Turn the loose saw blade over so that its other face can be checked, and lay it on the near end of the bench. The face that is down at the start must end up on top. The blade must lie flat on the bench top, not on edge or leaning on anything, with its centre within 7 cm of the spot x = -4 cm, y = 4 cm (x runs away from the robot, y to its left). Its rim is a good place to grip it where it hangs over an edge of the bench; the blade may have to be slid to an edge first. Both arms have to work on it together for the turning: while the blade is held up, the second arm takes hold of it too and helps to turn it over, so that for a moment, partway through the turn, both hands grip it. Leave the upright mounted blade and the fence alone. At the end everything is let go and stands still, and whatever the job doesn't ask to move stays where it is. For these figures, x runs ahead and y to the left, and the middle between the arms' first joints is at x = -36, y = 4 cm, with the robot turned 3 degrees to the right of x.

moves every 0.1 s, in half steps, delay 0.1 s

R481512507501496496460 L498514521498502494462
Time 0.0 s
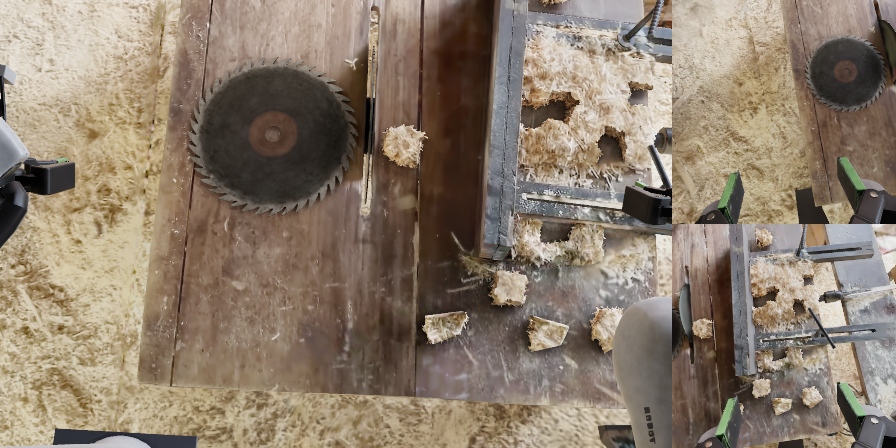C574 R590702318503587549600502491088e564660169 L413705329504589545600500492087e419658180

R461522515500492492460 L495528541497502490462
R444534522501490489460 L494542560496504487465
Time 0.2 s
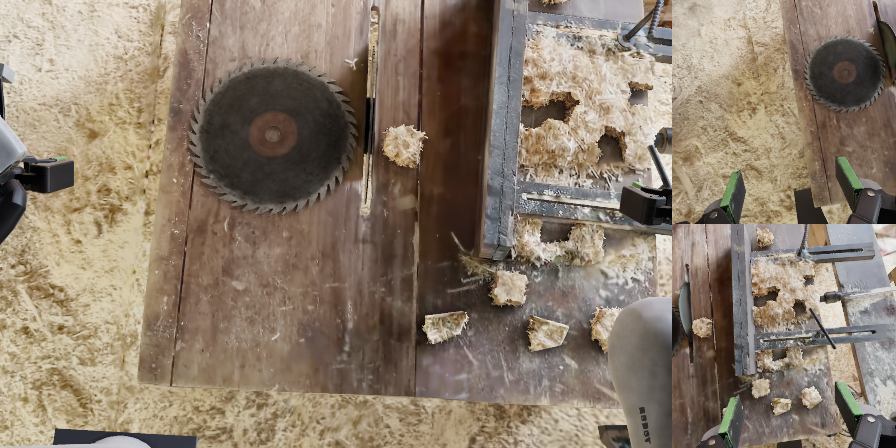C574 R587703319503587549600500493080e564659170 L413707331506589545600497492079e418656182

R442534524501490489460 L497542563496504485476
R444534524501490489460 L496540561496504485486
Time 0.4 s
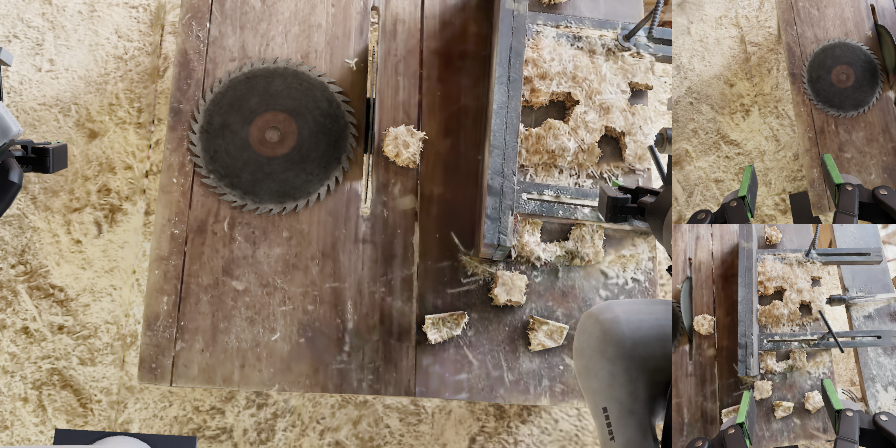C574 R581707321505587549600496497059e565659170 L412711337511589543599492491058e416650190

R465522516500494494460 L496524538497504490500
R467522515500494494460 L498526538497504490500
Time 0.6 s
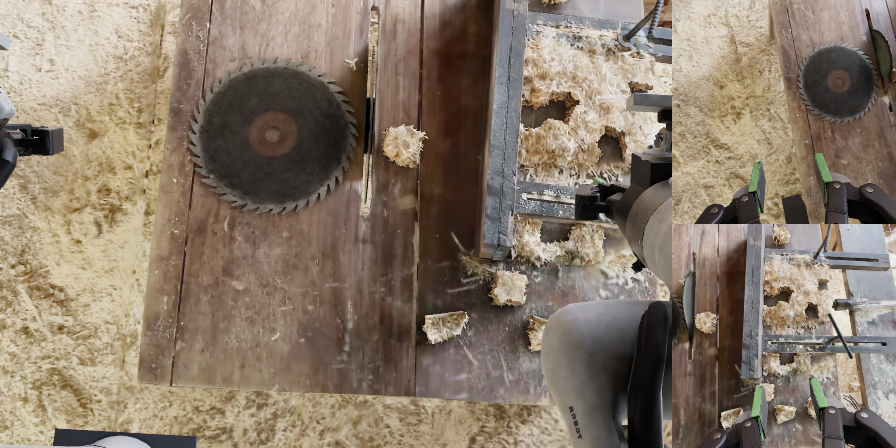C574 R576710323506587549600492501039e566657172 L412716343516590542599487490050e413645197

R457528518501490489467 L497530542496504487500
R438540524502488485477 L492548560495504483500
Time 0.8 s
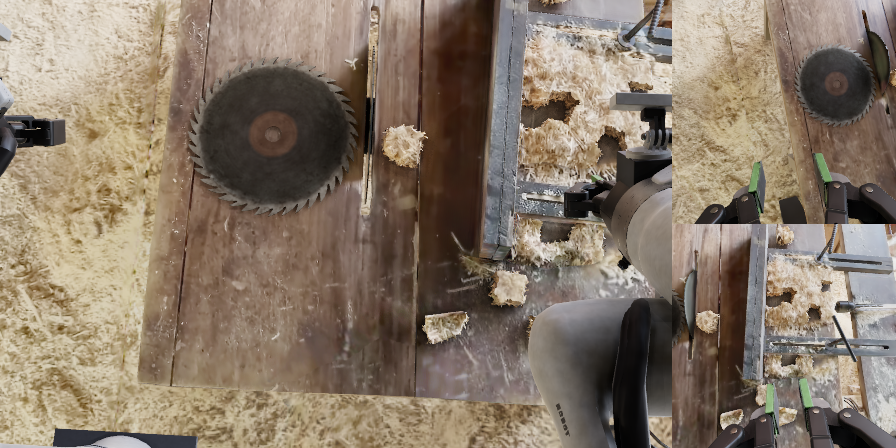C574 R573712325507587550599490504019e566656173 L412718345520589541598484489050e411642202

R463526517502494491487 L498532546497502488500
R469522515500494494500 L501524539497504488500
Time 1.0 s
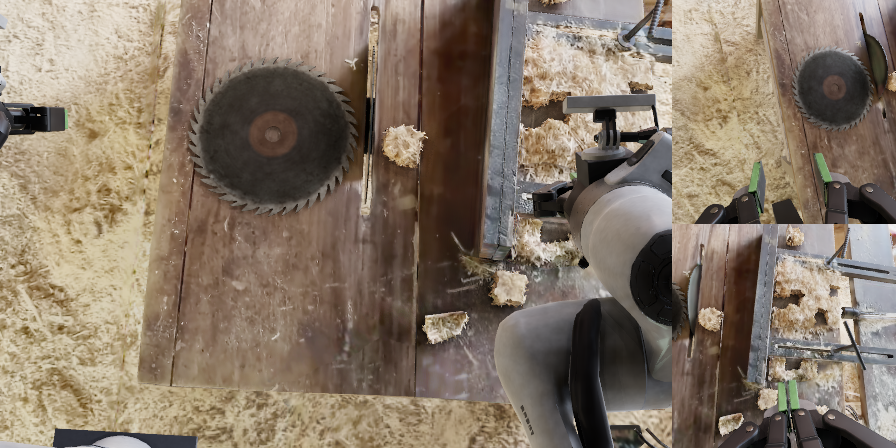C574 R567716327509586550599485508003e566654175 L411723351525589539597478488050e408639210

R459526518499490490500 L498530538496504485500
R441542525500486485500 L493552556493506481500
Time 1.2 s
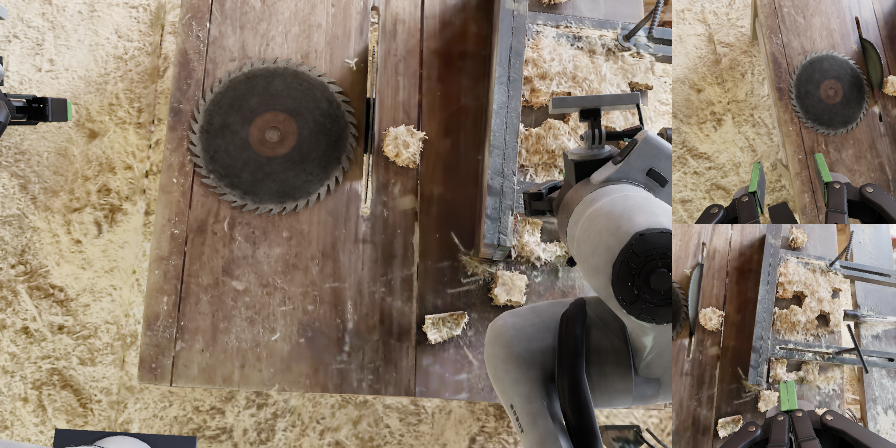C574 R564718328510586551598482511001e566652177 L411725354529588538596474487050e406637217

R466526518502492491500 L498536544497504490500
R469524515502492491500 L501526539499502488500
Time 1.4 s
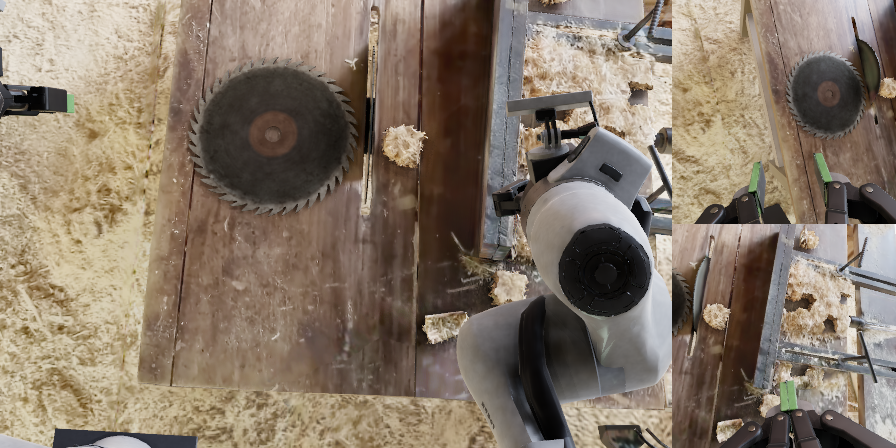C574 R558722330512585551596478515001e565649181 L410731360534587534594469487050e405635225

R461530515501488487500 L500532537498502484500
R440546523502486485500 L494554554495506481500
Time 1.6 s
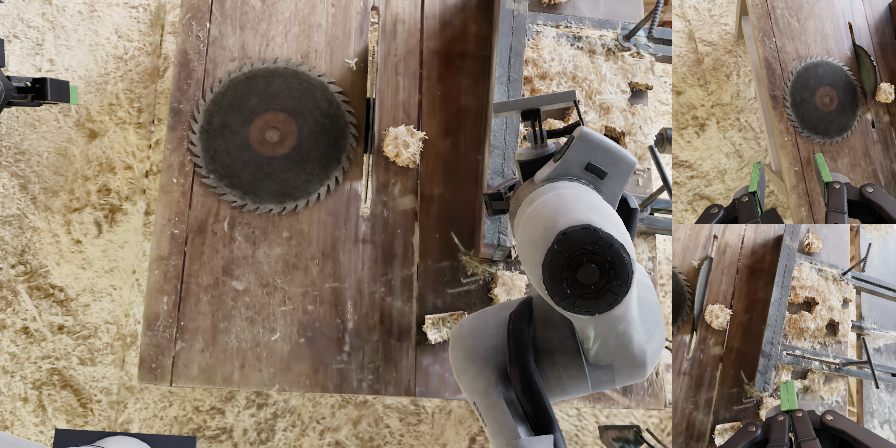C574 R555724332513585552595474518001e564647184 L410732362538586534592464487050e405634232

R466528518502494493500 L500536544495504489500
R472522518502494491500 L502528537496504487500
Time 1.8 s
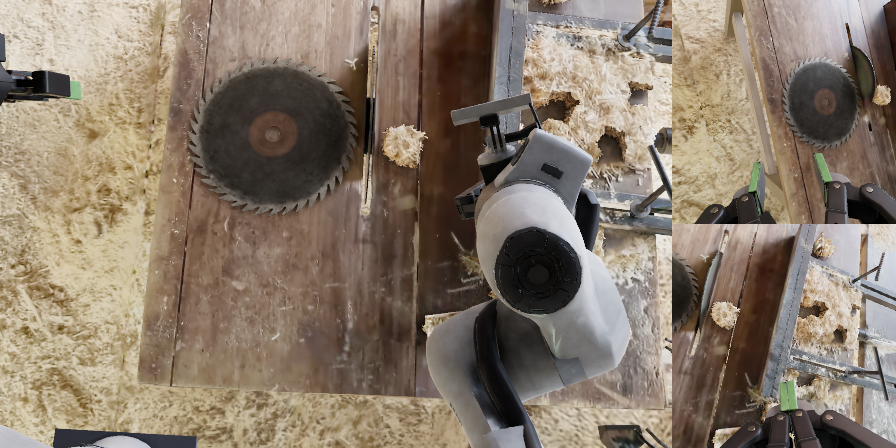C574 R550729334514584553593470523001e562644188 L410739368543584531590459486050e406633241

R462530519500488485500 L499534534497504480500
R442548522501484483500 L493558550494506479500
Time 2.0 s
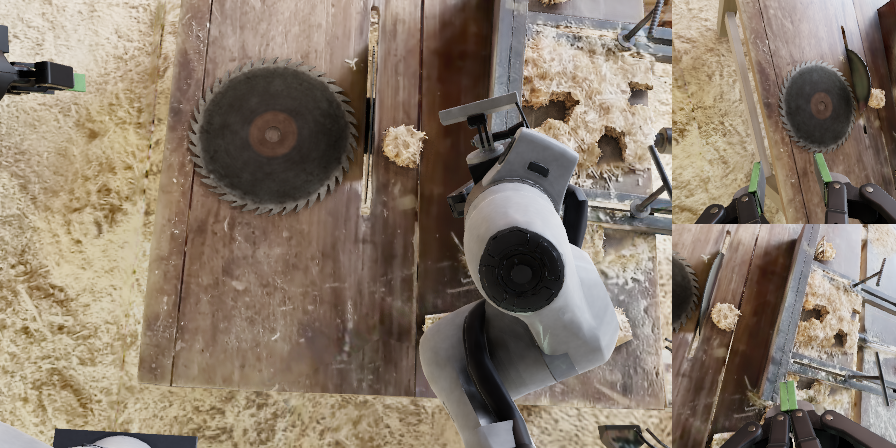C574 R547731335515583553591467526001e560643192 L410740370548582530587454486050e409634249

R468530519502492491500 L499540542495506489500
R474524518501490489500 L504532536496504487500
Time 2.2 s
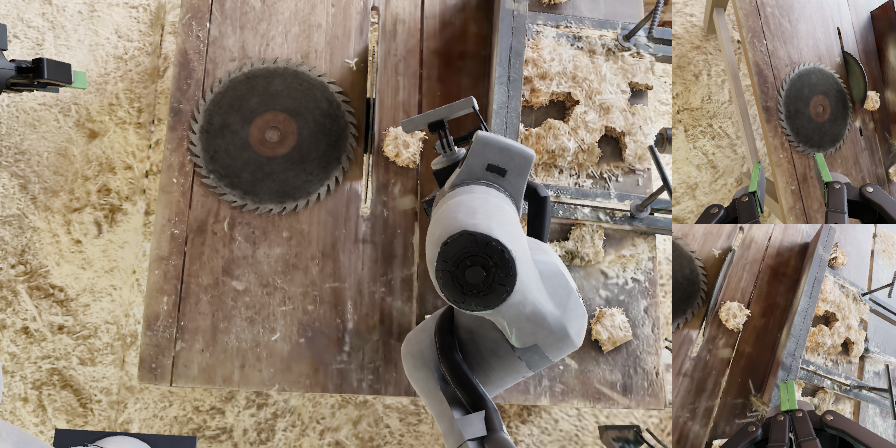C574 R541736337517582554588462530001e557640197 L410747375554580527584448485050e413635261

R461534517501486483500 L500532529497504480500
R444552522501484483500 L495560541494506477500
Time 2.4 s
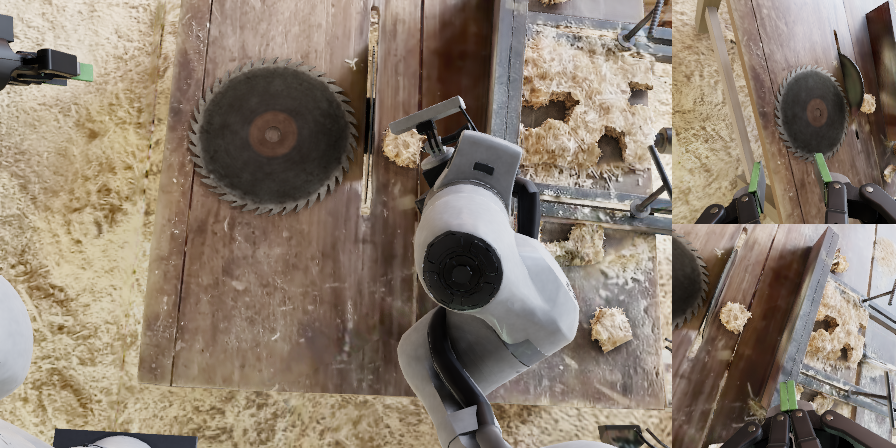C574 R539738338518581555584458534001e554639200 L410749377558577525581443485050e417638269

R470532519502492491500 L502544537494504487500
R474526518501490489500 L505532534498504484500
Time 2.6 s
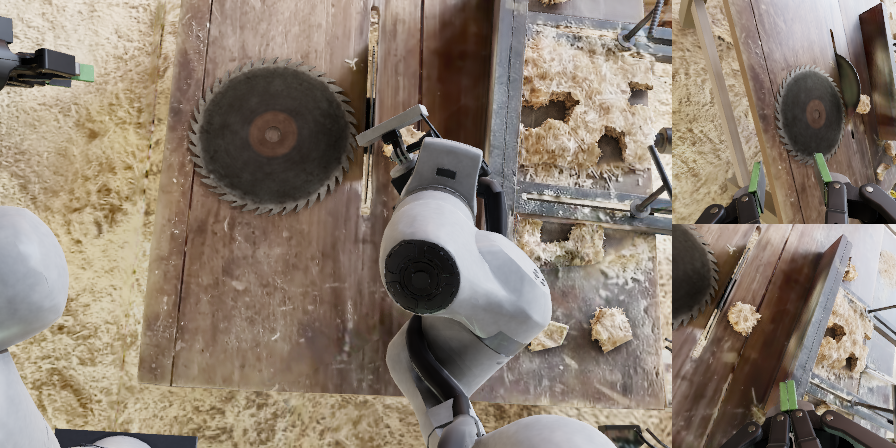C574 R533743340520580556580454538001e549639206 L410756381564574522577438485050e420642280

R463536517501484483500 L501530527496504478500
R452550520501484483500 L497554532493506475500
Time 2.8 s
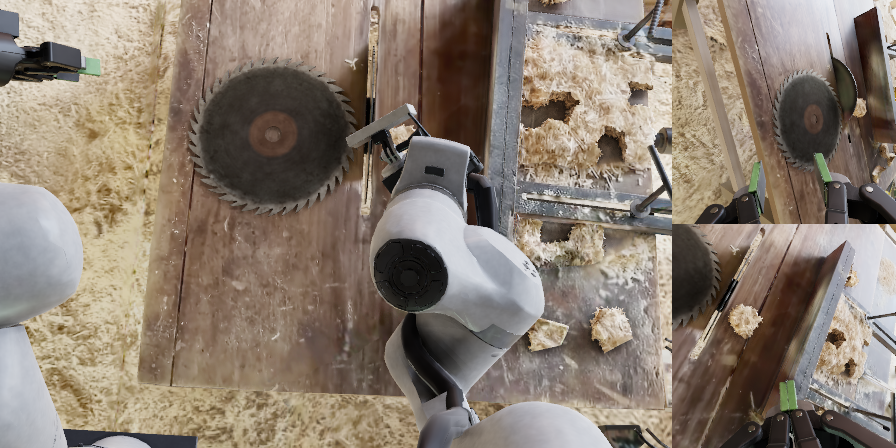C574 R531745341521579557576450542001e546638209 L411758384568570521573433485050e421647286

R459548526501484483500 L503566541492508477500
R457548524503480481500 L511550539493508475500
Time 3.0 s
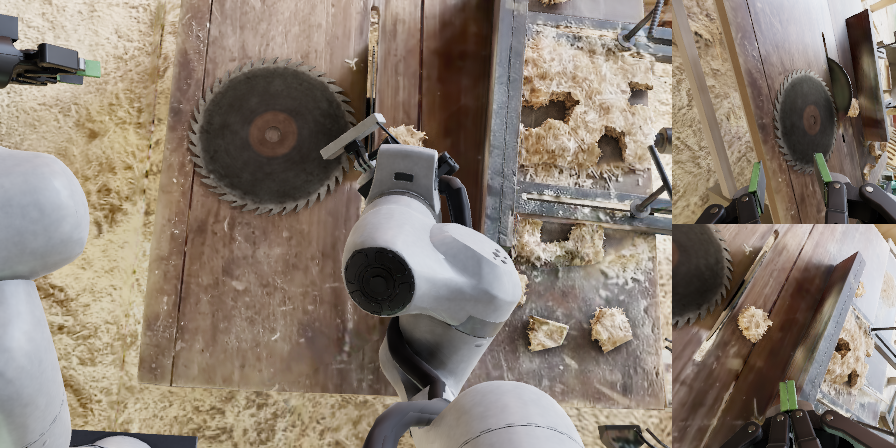C574 R526751343522578559570445546001e540639214 L411765387575564517566427486050e419654296

R461546517501484483500e449516541 L502538529494504477500
R466546518501484483500e444524537 L501548525493504475500
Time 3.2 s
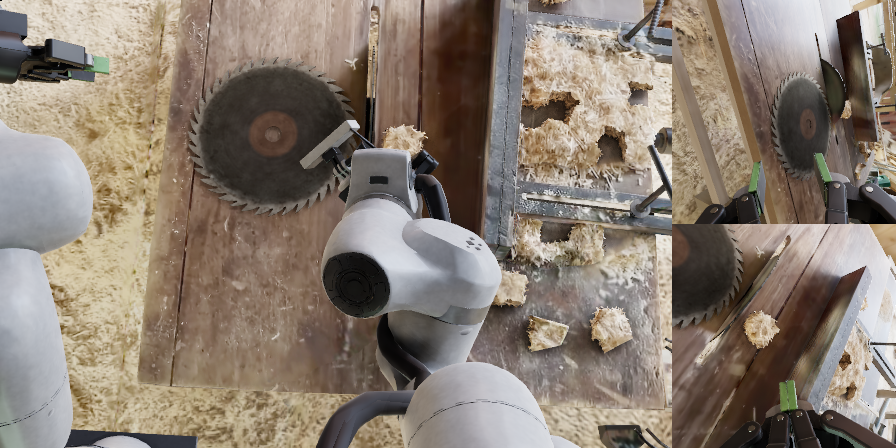C574 R522756345523576561562440551001e534641218 L412770390580558513559421486050e417661303

R464548520502480479500 L509550526492506473500
R471542514502484485500 L508542523494506479500
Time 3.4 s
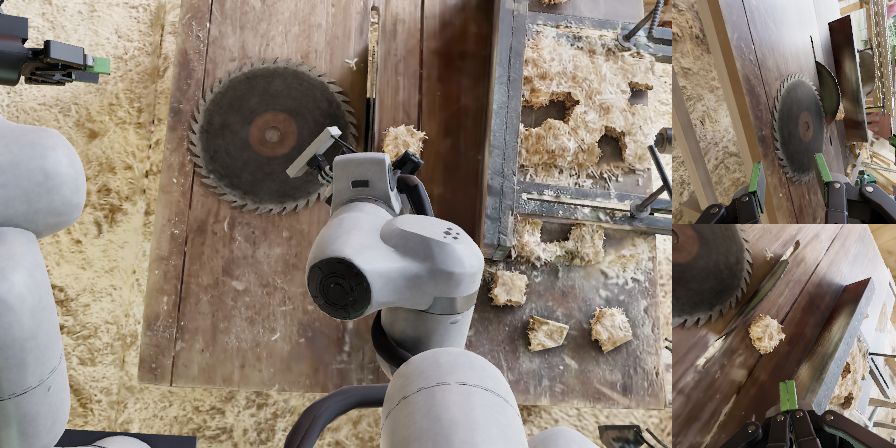C574 R518760347524574562555436555001e529643222 L412774392585551511552416488050e413669308

R473544516503484482500 L502544522494506477500
R467548515500478479500 L510540520490508472500
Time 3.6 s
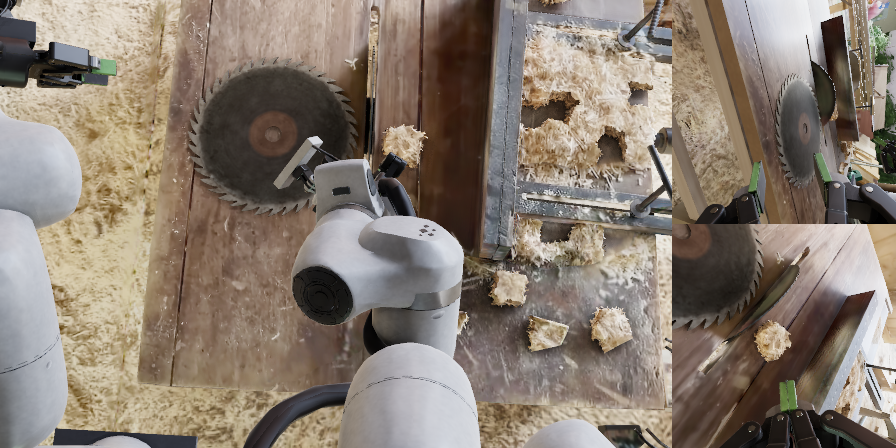C574 R516764348525572565547433557001e521648223 L413780394589544508545411489050e408678313

R475542515501486483500 L507534517492506477500
R480542516502484485500 L504544515494506477500
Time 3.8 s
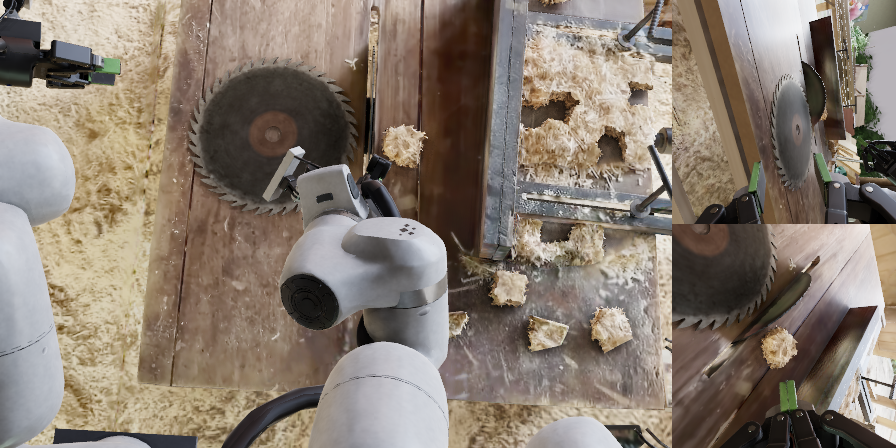C574 R513769349526570566538429560001e516652224 L414784395593536504536407491050e404685315

R475544513500478479500 L512530513492506473500
R474562518501474475500 L519542515490510465500
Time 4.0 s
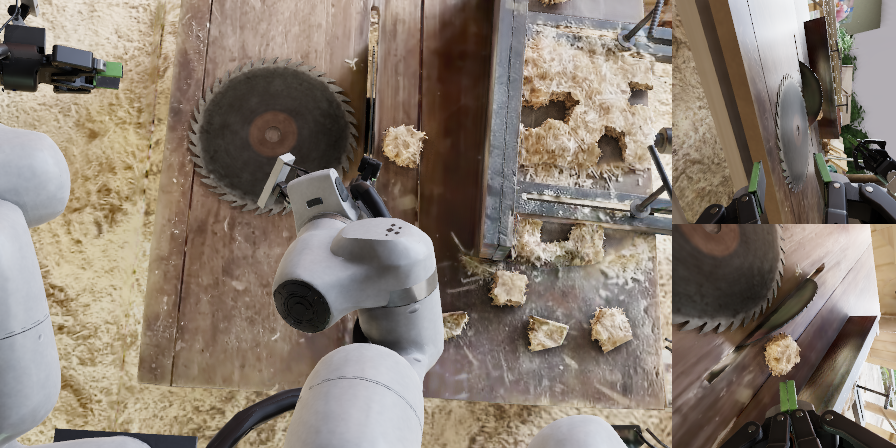C574 R511773350526568568529427562001e510658225 L415787396596528502528404493050e400695317

R476562519503474474500 L511556511490508463500
R479554514503474474500 L511540509491508467500
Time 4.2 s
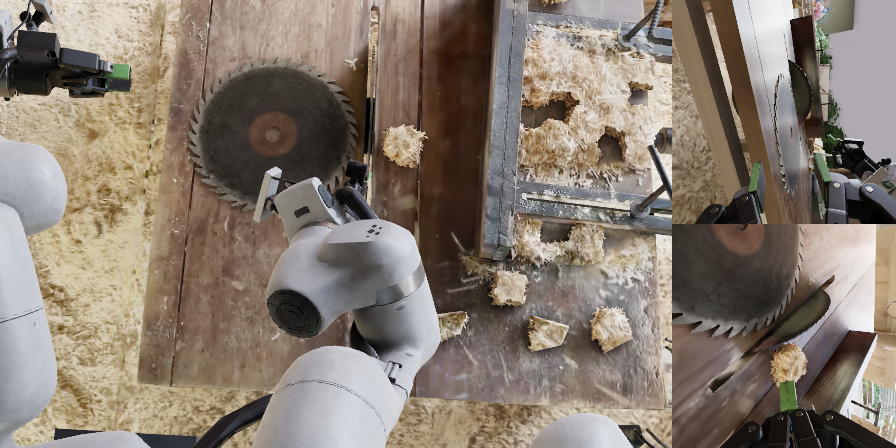C574 R508780352526566571515425564001e503667224 L417793397599516499515401496050e395708318

R485550513501476475500 L513526511491508474500
R490532509500486485500 L512516507496504485500
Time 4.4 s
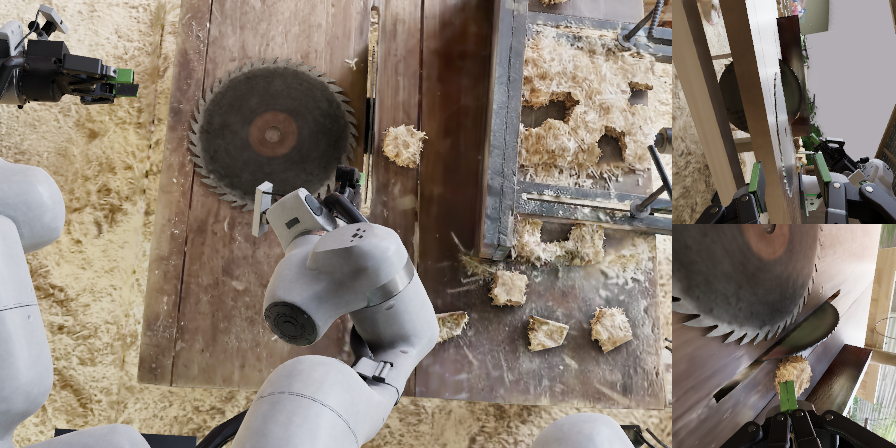C574 R506785353525562574502423564001e497676223 L418796398600504496504400499050e390722316

R494526508501488489500 L510514506
R496522507500484485500 L507506504
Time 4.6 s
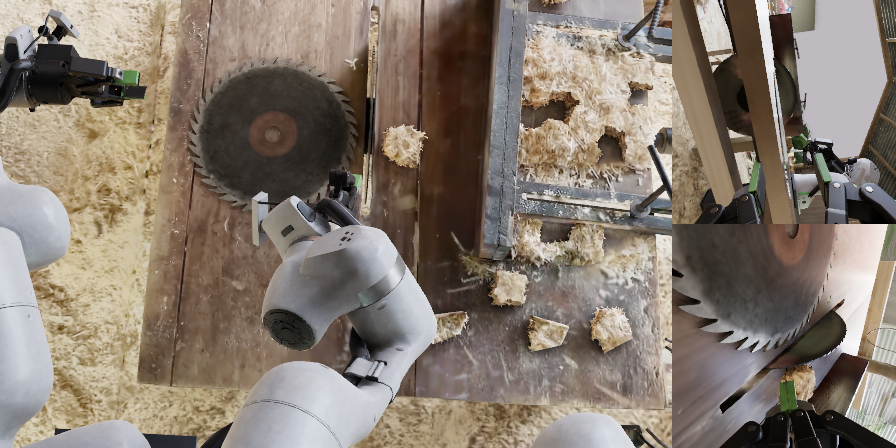C574 R505788354525561575495423564001e494683222 L420799398600499495499400500050e389731314

R494530508502484485500 L513508503
R495524505502490491500 L512514499
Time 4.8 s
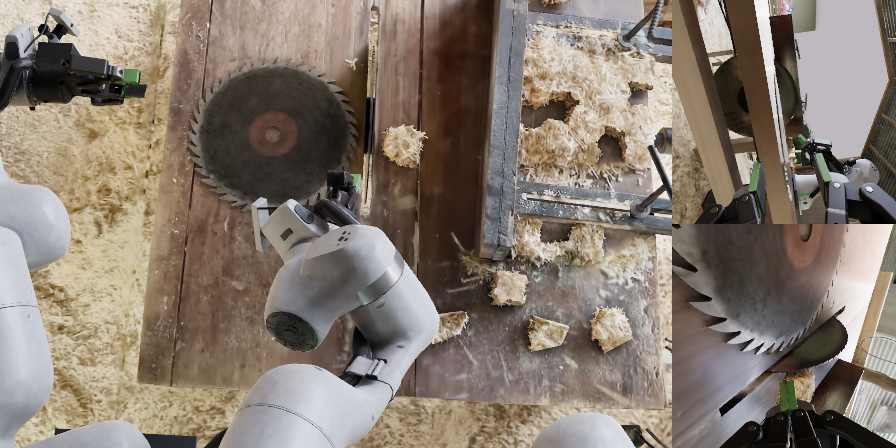C574 R505791355524560577486424563001e492688221 L421799399600500495500400500050e389731314

R495514504 L508512498
R499510502499498498500 L504506501
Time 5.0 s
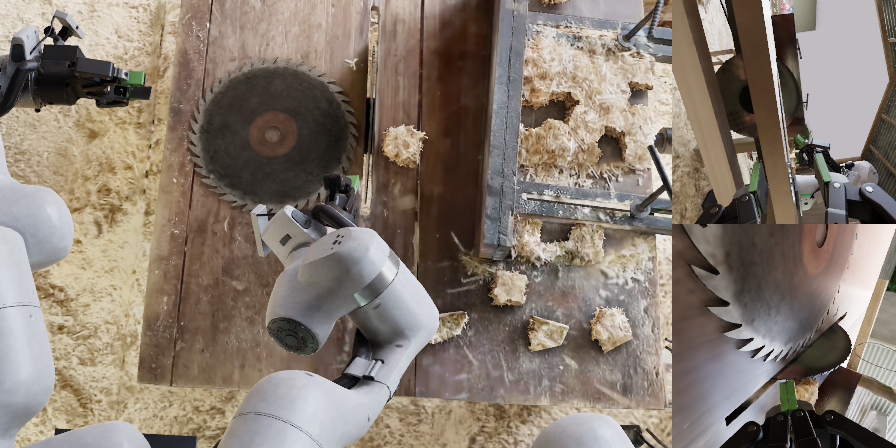C574 R505793355523559578483424563001e491693220 L422800398600500495500400500050e390732314

R499514504 L506504500
R499518504499498498500 L508506500
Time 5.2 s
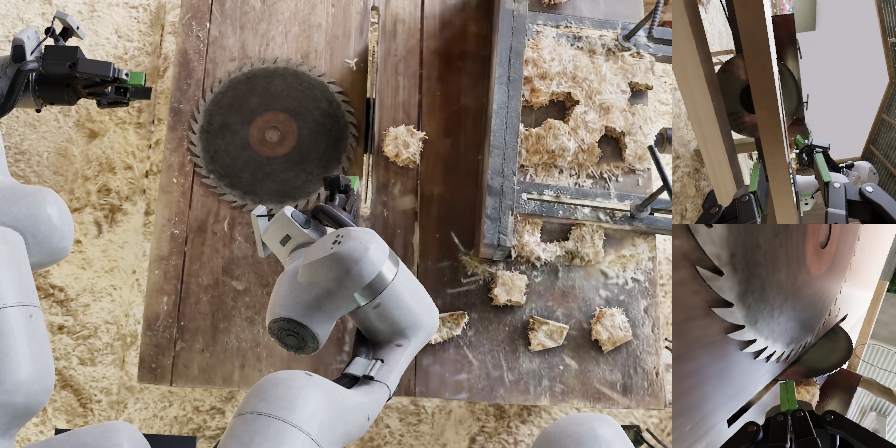C574 R505794355523559578482424563001e491694220 L422801399600500495500400500050e390732314

R497518505 L508508500
R497514505500498500500 L506506500
